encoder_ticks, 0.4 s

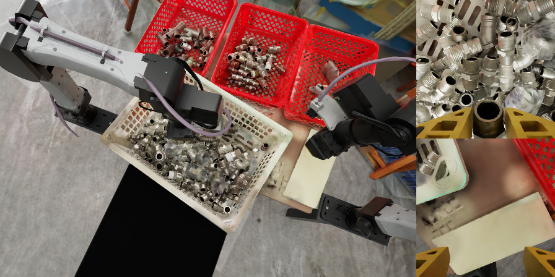R joints 57 75 68 -71 -1 -1, 134 -232 181, 10 19 -98, 85 -53 -2, 55. L joints -83 102 88 -71 -1 -13, 44 99 147, 3 -9 -100, -94 -35 0, 22. Camera -127 -21 769, 26 9 -96, 36 -93 1
2696,2898,2819,1241,2037,2041,55,1100,3209,3048,1243,2038,1895,22

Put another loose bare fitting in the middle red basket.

2721,2911,2825,1254,2039,2051,62,1208,3284,3185,1200,2033,2004,0
